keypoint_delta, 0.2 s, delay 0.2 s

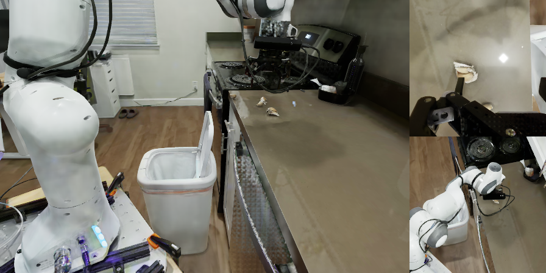R 214 242 799, -3 100 1, -99 -3 13, 88. Camera 351, 0 48 88, 100 0 0

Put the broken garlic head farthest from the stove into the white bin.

R546524525507497504506504489
